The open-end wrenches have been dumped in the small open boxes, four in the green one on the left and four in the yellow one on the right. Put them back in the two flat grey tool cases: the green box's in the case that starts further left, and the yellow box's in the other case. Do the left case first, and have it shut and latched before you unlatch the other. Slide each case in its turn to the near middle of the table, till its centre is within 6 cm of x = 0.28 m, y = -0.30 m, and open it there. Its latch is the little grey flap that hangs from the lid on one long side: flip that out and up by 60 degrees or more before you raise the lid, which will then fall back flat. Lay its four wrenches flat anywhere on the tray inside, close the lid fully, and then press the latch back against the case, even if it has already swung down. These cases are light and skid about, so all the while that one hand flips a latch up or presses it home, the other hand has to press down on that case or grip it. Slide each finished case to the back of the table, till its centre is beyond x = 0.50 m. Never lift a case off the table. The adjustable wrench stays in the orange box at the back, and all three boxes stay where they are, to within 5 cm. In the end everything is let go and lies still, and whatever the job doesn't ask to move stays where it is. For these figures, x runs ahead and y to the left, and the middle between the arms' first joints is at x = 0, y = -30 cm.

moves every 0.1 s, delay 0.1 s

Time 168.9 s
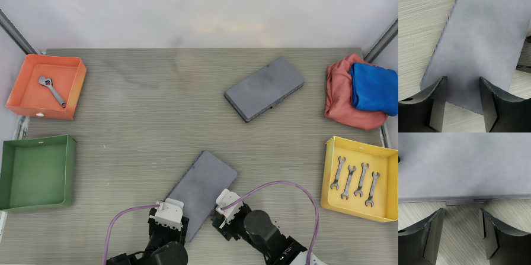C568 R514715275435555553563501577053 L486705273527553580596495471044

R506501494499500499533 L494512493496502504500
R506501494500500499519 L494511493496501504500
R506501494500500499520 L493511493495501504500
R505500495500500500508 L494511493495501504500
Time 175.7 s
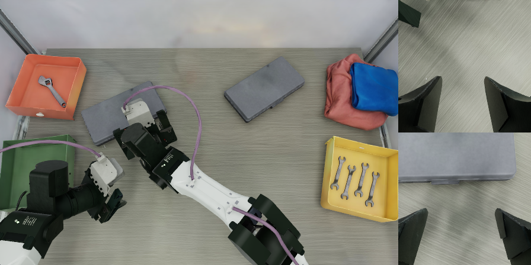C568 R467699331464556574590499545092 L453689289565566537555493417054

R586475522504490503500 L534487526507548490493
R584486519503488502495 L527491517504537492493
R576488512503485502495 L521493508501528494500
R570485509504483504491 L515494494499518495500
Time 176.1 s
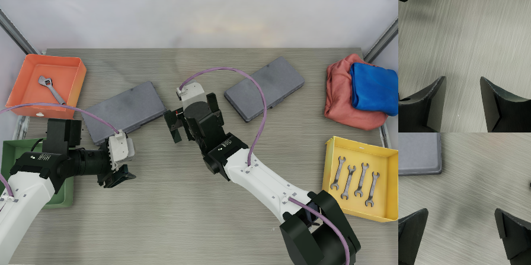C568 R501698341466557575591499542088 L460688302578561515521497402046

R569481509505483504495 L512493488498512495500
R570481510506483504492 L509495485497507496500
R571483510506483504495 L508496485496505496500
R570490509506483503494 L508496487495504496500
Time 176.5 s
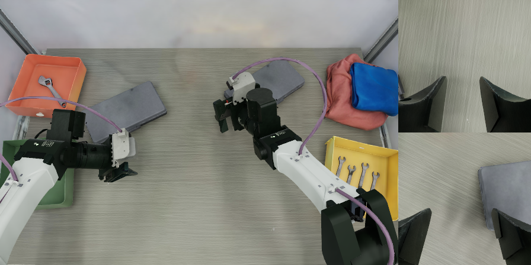C568 R531696348462555574589501545079 L460687302579560511514499401046

R568496508505483503500 L507496487495503496500
R563504507505484503500 L506496489496503497500
R559513507503484502500 L505497493497502498500
R541518506502486502500 L503498496
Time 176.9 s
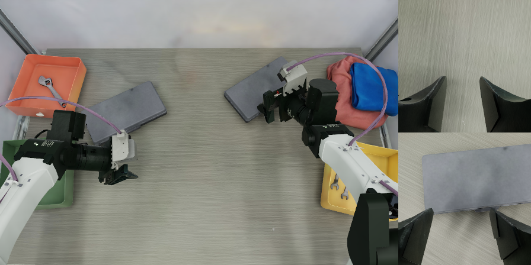C568 R560696354459551576588501547077 L461686300581558507512495401046

R525519505501488502500 L503499499
R502511498500488502500
R486501496501488503500
R479495495502488503500
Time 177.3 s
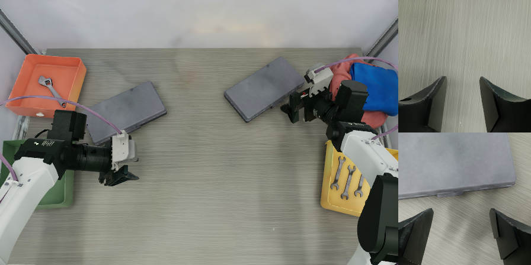C568 R572702356459551575588501548077 L462686299582557506511494401046

R480496494501490503500
R481497494500491502500
R482498494500491502500
R484498494500492502500
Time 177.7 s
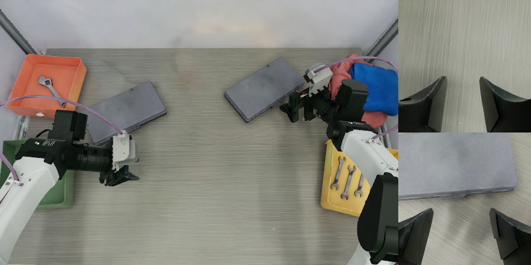C568 R571701356456550574586501551077 L462686299582557505511494401046

R486499495500494502500
R489499496499496501500
R494500497
R499500498
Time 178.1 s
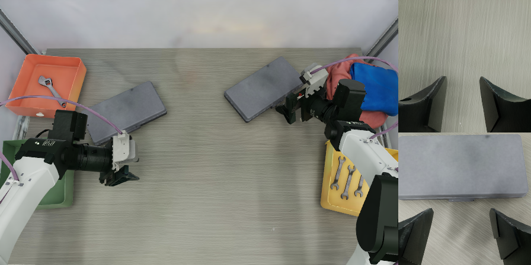C568 R567701355450549571583502556077 L462686299582557505511494401046

R502499500
R503498501
R503498501
R503498502
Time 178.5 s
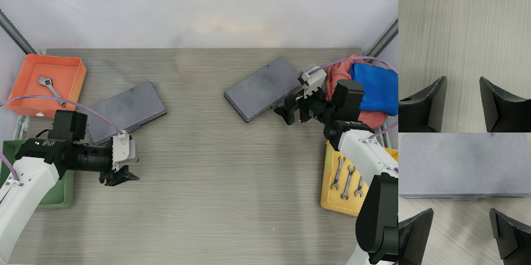C568 R567701354450550571583503556077 L462686299582557506511494401046

R503498502
R503498501
R503498501
R502499501
hold
R501504502501500500500
R502509504502499500500
R501521506
R500533508
R498543508
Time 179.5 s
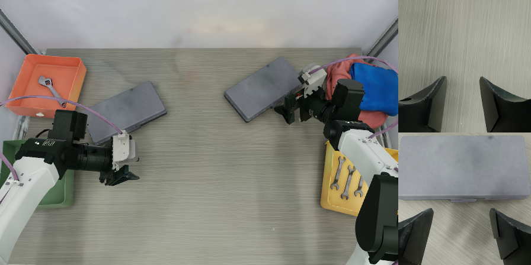C568 R567703356450549572583501556077 L462686299582557506511494401046

R496546506
R493535507500498500500
R492524509
R490515511
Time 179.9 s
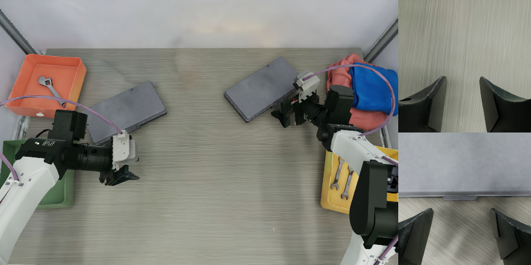C568 R567714357450551570583503556077 L462686299582557506511494401046

R488510514
R488509512
R490510509
R494511505
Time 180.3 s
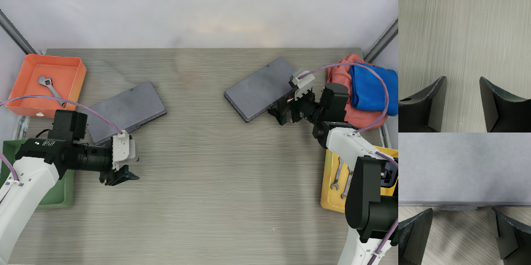C568 R565715360449549571581502558077 L462686299582557506511494401046

R497510503
R497509502
R497509502
R497508502499501500460
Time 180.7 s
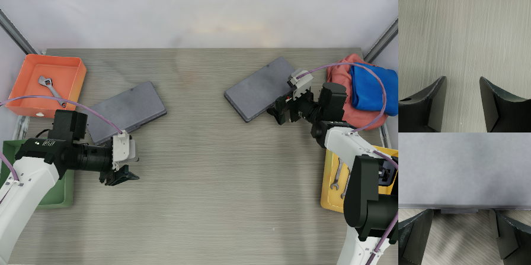C568 R565716361449549571582501558077 L462686299582557506511494401046

R497506502499500500460
R497504500498500501467
R498504499498500501486
R499504498498500501486
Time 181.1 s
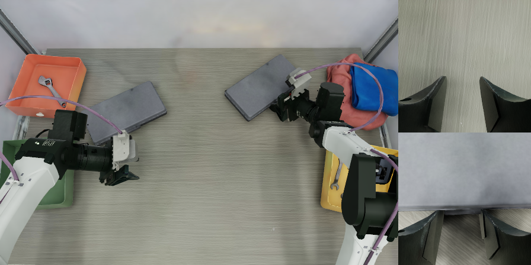C568 R564716362449549571582501558048 L462686299582557506511494401046

R499504498498500500486
R499504498
R499504498
R499504497
R499504497
R499504497
R499504497
R499504497
R499504497
R499503497
R499503497
R499504497
R499503497
R499503497
R497501494500503501490
R495499491501505501490
R488498479502510501490
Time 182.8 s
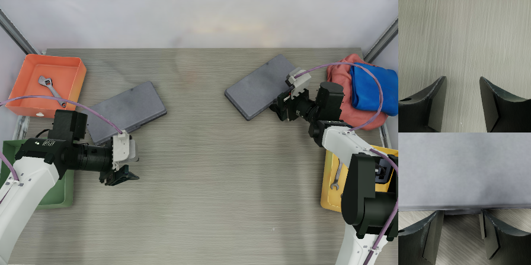C568 R564716362450548572583501556048 L462686299582557506511494401046

R482497466502514501490
R471497449502517502490
R464497439503520502490
R462498433503522502490
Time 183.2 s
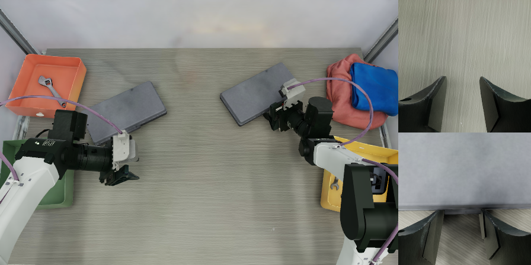C568 R555716350461547579590500544048 L462686299582557506511494401046

R463499431502524503490
R467500431501525502490
R471502431500527501490
R474503430499528500490
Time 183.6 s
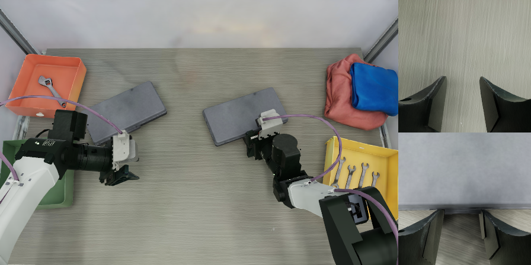C568 R538716328475546585596500528048 L462686299582557506511494401046

R476505429499528500490
R479506429499528499490
R482507429498529498490
R485507429498529497490
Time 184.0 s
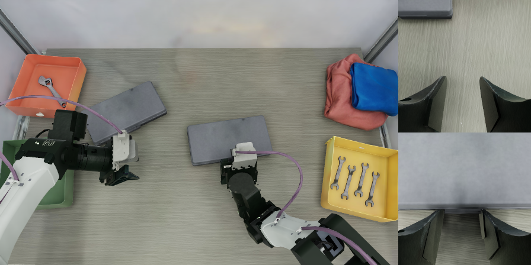C568 R522716307492545589600500509048 L462686299582557506511494401046

R487507429498529496490
R485505432499527496490 L509504502501498500500
R485503434499525495490 L518508504502497500500
R488502445500523496490 L537518498502497500500
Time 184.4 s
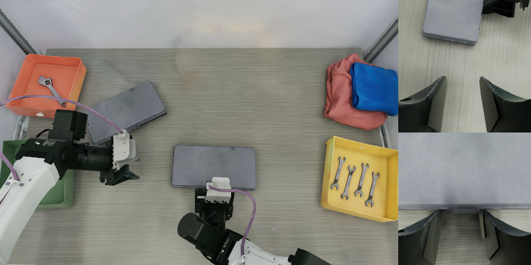C568 R506716286508546588600500490048 L464686300582557507512495401046

R492501455501521496490 L551527490
R497501468501516497490 L547526485501499500500
R499502477500511498490 L538518488502499499500
R507502488499508498490 L519506499504497498500
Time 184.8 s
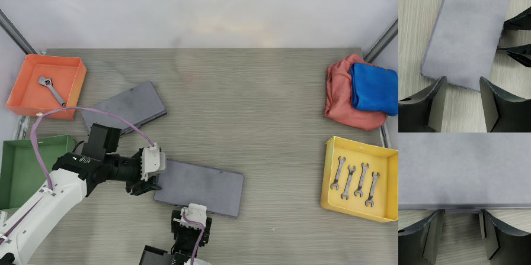C568 R497716274521544587597500477048 L479696293581559501508491401046

R510502495499506499490 L506500504504496499500
R511502498499504499490 L500498505504497499500
R510502499498503499490 L498498503503498499500
R508502500 L498502502503498499500
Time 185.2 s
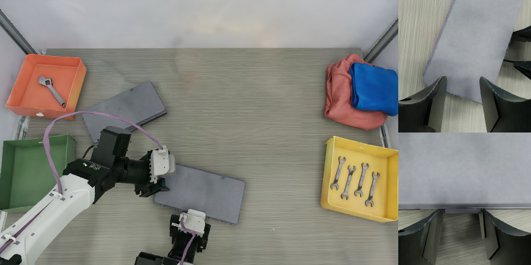C568 R497716273524544587596500474048 L481697294581558504510493401046

R508502501 L499507502503499499500
R507502501 L499515501503499499500
R506502501 L499522502503499500500
R505502500 L497524500
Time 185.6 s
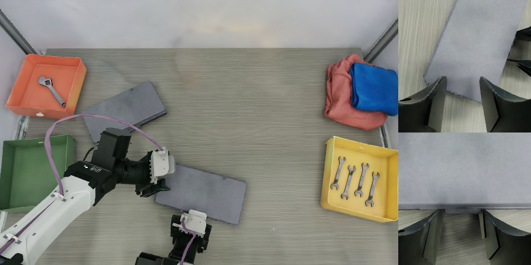C568 R498716273524544586596500473048 L481699294582557506511495401046

R504502500 L496524500
R504502500 L496521500
R503502500 L496518500500500500500
R503502500 L497516499
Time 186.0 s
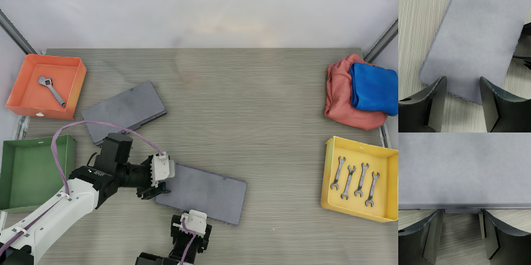C568 R498716273524544586596500473048 L481704294582557506511495401046

R503501500 L496515499
R503501500 L496512498
R503501500 L495512496
R503501500 L495512495
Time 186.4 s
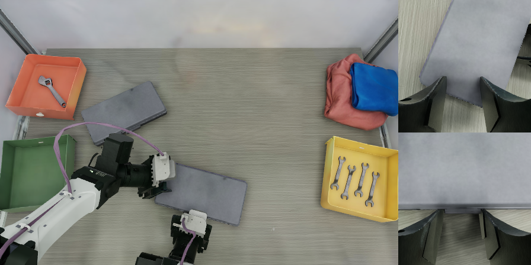C568 R498716273524544586596500473048 L481705295582557507511497401046

R503501500 L495512495
R503501500 L495512495497500501500
R503501500 L495512494497500501500
R503501500 L495511494497500502500
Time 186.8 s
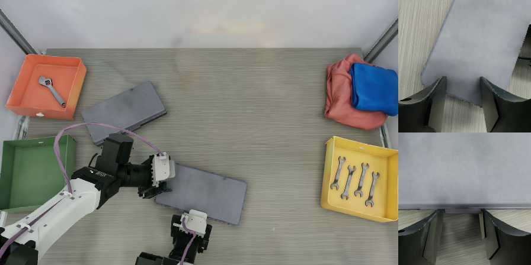C568 R498716273525545586596500472048 L482705295583556507511497401045

R502501500 L495511494497500502500
R502501500 L495511494496499503500
R502501500 L495511495496499503500
L495510495496499503500
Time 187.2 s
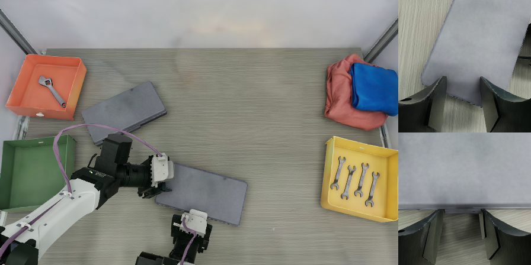C568 R498716273525545586596500472048 L482705295584554507510498400045

L495510495496499504500
L494511494496498504500
L494511495496498504500
R501502499497499499490 L494511494496498504500
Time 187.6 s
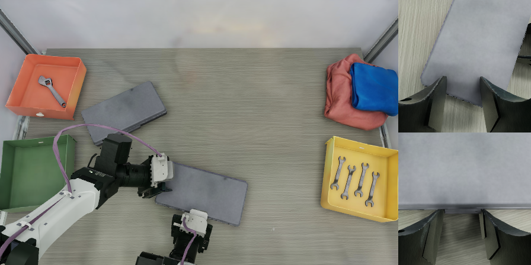C568 R498716273525545586596500472048 L482705295584554507509498400045

R500503498494499500490 L494510495496498505500
R500504496487499501490 L494510494495498505500
R499505495482498502490 L494511494495498505500
R499506493476498503490 L494511495495498505500
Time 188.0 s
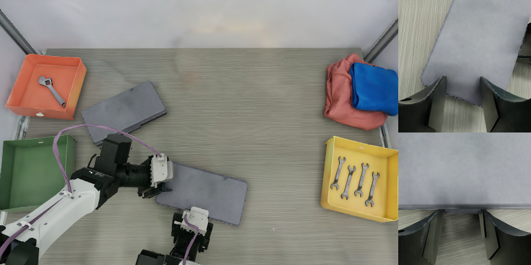C568 R498716272524552582596500472048 L482705295584553506509499400045

R499506492472498504490 L495510495495498505500
R499505491470498505490 L495509495496498504500
R499505490469498505490 L495509495496498504500
R499504490470498505490 L495509495496498504500
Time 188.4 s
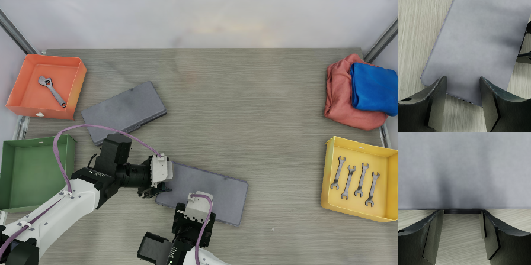C568 R498716272519573565596500472048 L482705295584553506508499400045

R499503490470498505490 L495509495496498504500
R499503491474498504490 L495509495496498504500
R499502493477498504490 L495509495496498504500
R499502495484499502490 L495509495496498504500
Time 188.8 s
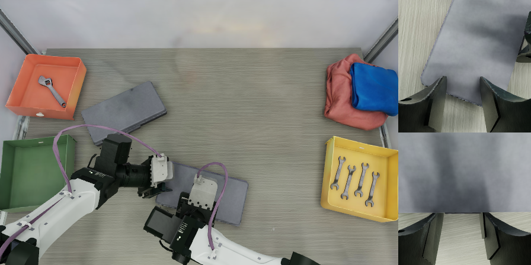C568 R498716271513589544596500472048 L482705295584553506508499400045

R499501497488500502490 L495509495496498504500
R499502498493500500490 L495509495496498504500
R499502499496500499490 L495509495496498504500
R499502499498500499524 L495509495496498504500
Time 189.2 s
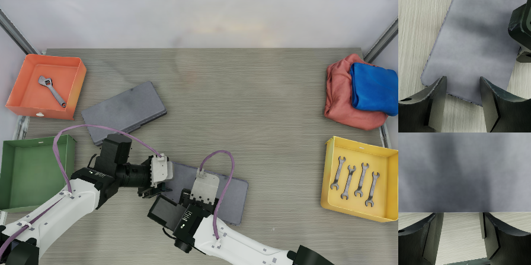C568 R498716271510593536596500472048 L482705295584553506508499400045

R499502500499500498525 L495509495496498504500
R499502501500500498522 L495509495496498504500
R491498507505499501500 L495509495496498504500
R489496509506499502500 L495509495496498504500
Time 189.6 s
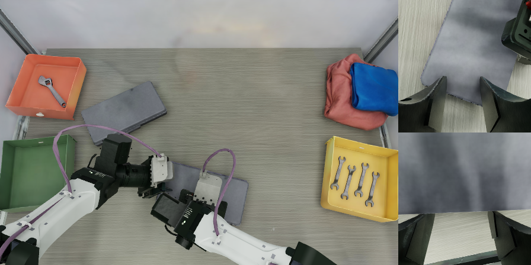C568 R501717268512595529596496472072 L482705295584553506508499400045

R490496509506499502500 L495509495496498504500
R490496510506500502500 L495509495496498504500
R492492511511501500500 L495509495496498504500
R494489510516502499500 L495509495495498504500
R495482507526502496500 L495509495496498504500
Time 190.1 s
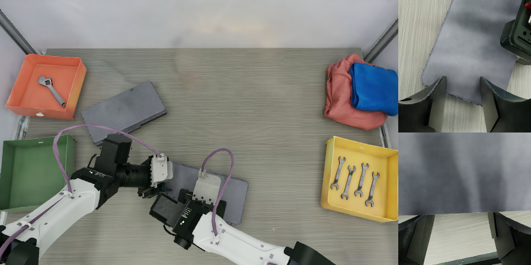C568 R500717269515593534596495472072 L482705295584553506508499400045

R495476504533502495500 L495509495496498504500
R496473500540502494500 L495509495496498504500
R499470500543502494500 L495509495496498504500
R504472501542503494500 L495509495496498504500
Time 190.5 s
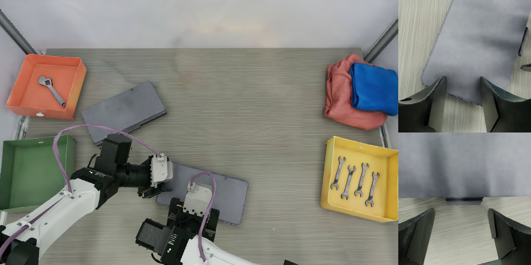C568 R496712267519577561596497474072 L482705295584553506508499400045

R508475502540503493500 L495509495496498504500
R509483503531503493500 L495509495496498504500
R507488502523502494500 L495509495496498504500
R503486504515501498500 L495509495496498504500
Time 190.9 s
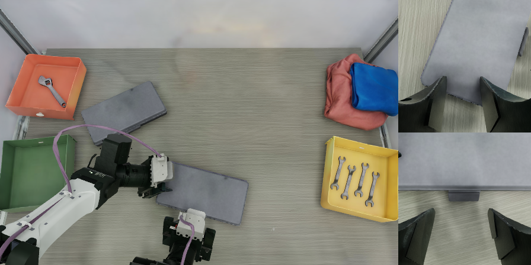C568 R497711266525554580596495473072 L482705295584553506508499400045

R500484505511501501500 L495509495496498504500
R500485504507500502500 L495509495496498504500
R499487503505500502500 L495509495496498504500
R499489501504500502500 L495509495495498504500
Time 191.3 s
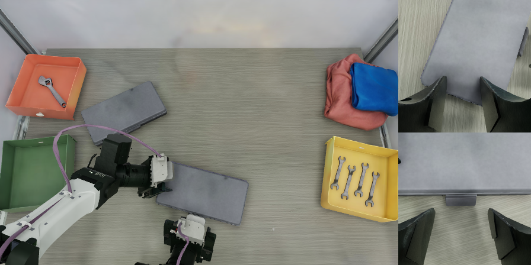C568 R498709267526549583596496472072 L482705295584553506508499400045

R499489501504500502500 L495509495496498504500
R499490501503500502500 L495509495496498504500
R498492500 L495509495496498504500
R498493500 L495509495496498504500
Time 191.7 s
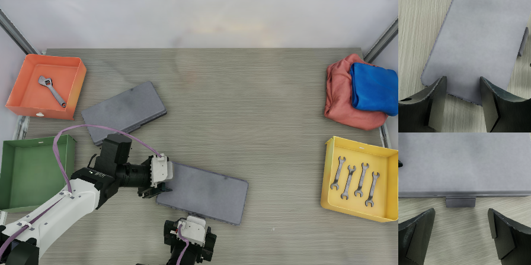C568 R498708267526547584596497472072 L482705295584553506508499400045

R498494500 L495509495496498504500
R499496500 L495509495496498504500
R499497500 L495509495496498504500
R499497500 L495509495496498504500
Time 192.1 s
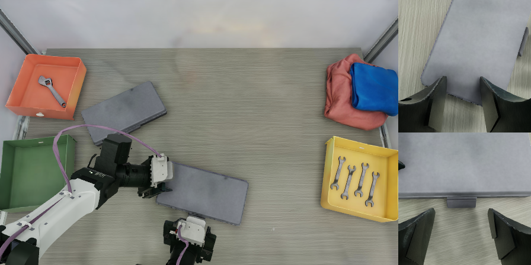C568 R498707267526546585596498471072 L482705295584553506508499400045

L495509495496498504500
L495509495496498504500
L495509495496498504500
L495509495496498504500
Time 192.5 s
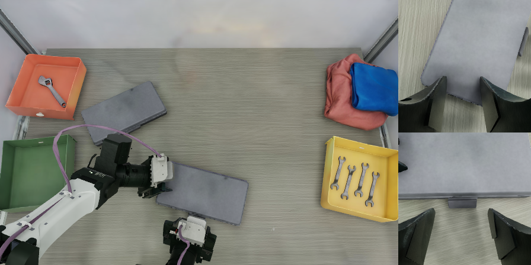C568 R497706267526547585596499471072 L482705295584553506508499400045

L495509495496498504500
R498505501500499500500 L495509495496498504500
R496509502 L495509495496498504500
R496519503500498501500 L495509495496498504500
R496528505500497501500 L495509495496498504500
R500533506 L495509495496498504500
R505535509500498497500 L495509495496498504500
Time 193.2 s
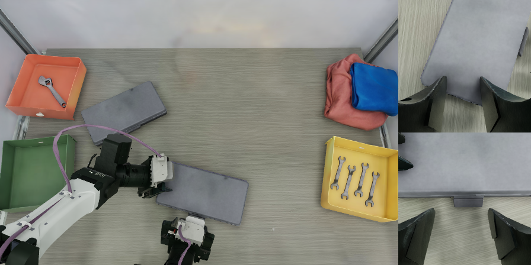C568 R495709267522547585596503474072 L482705295584553506508499400045

R506530511500499496500 L495509495496498504500
R509527514500500495500 L495509495496498504500
R512523515499501494500 L495509495496498504500
R513519513499501494500 L495509495496498504500
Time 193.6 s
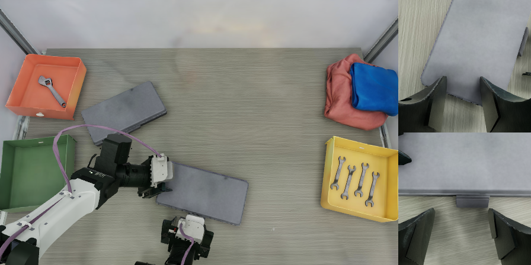C568 R495713269520548586597504475072 L482705295584553506508499400045

R512518509500501494500 L495509495496498504500
R511517505500500494500 L495509495496498504500
R510516503500500495500 L495509495496498504500
R511516503500500495500 L495509495496498504500
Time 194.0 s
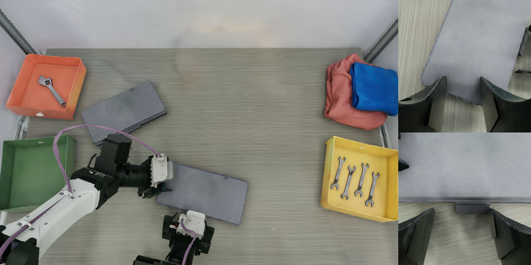C568 R495713271521548586597503475072 L482705295584553506508499400045

R511516503500501495461 L495509495496498504500
R510515503500501495461 L495509495496498504500
R508513503500501496471 L495509495496498504500
R506510503500501497500 L495509495495498504500
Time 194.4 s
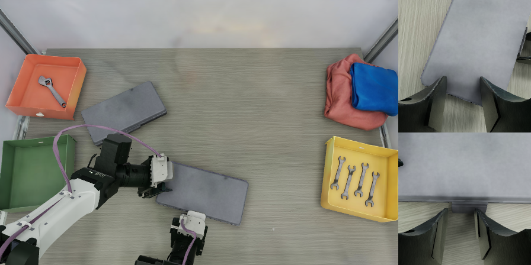C568 R497715271522547586597501475033 L482705295584553506508499400045

R505506503 L495509495495498504500
R503504501 L495509495495498504500
R503504501 L495509495495498504500
R503506498495500499500 L495509495496498504500
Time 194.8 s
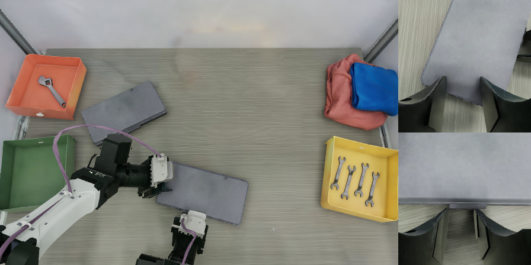C568 R497716272522546586597500475033 L482705295584553506508499400045

R502507497491500500500 L495509495496498504500
R502507495485499501500 L495509495495498504500
R502508493479499502500 L495509495495498504500
R501508491471500505500 L495509495495498504500
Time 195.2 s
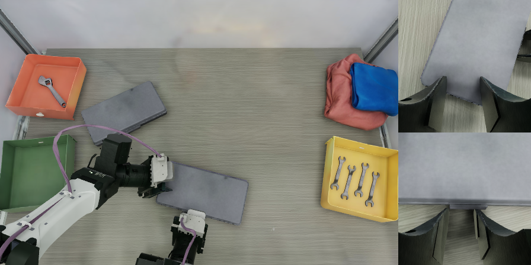C568 R497716272522549584597499475033 L482705295584553507508499400045

R501508489466499506500 L495509495495498504500
R501507487463499506500 L495509494495498504500
R500505485462498506500 L495509494495498504500
R498503483462497506500 L495509494495498504500
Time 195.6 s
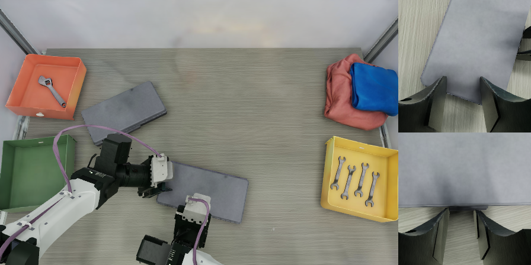C568 R498717273519570569596500473033 L482705295584553507508499400045

R498501482463497506500 L495509494495498504500
R498500482466497506500 L495509494495498504500
R498498483470497506500 L495509493495498504500
R498496485476497505500 L495509493495498504500
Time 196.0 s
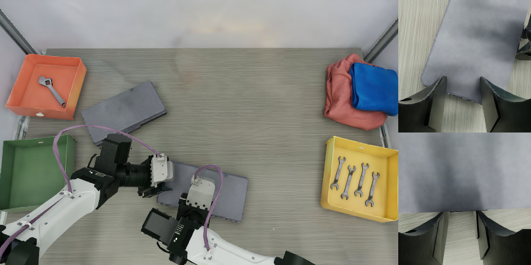C568 R498717272514587547596499472033 L482705295584553507509500400045

R498495487482497504500 L495509493495498504500
R498495488487498502500 L495509493495498504500
R497494489491498502500 L495509493495498504500
R497494490493498501500 L495509493495498504500
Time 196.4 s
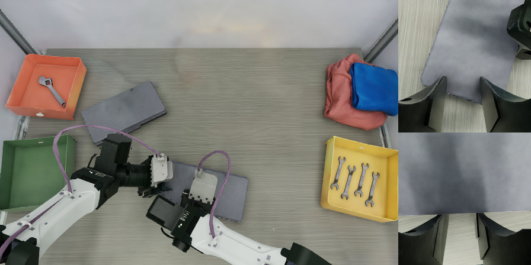C568 R498717271512592537596499473033 L482705295584553507509500400045

R496494491495498501500 L495509493495498504500
R496494491495498501500 L495509493495498504500
R495494493496499502500 L495509493495498504500
R493494496498499503500 L495509493495498504500
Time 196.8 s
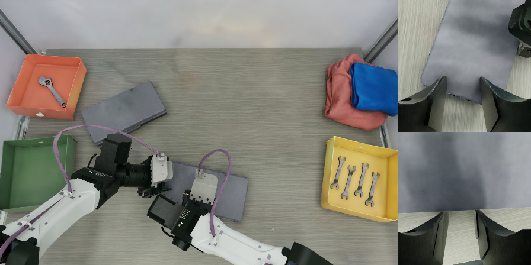C568 R499717269513594533596496474033 L482705295584553507509500400045

R492495499500500503500 L495509493495498504500
R494496501 L495509493495498504500
R495496502 L495509493495498504500
R497497502 L495509493495498504500
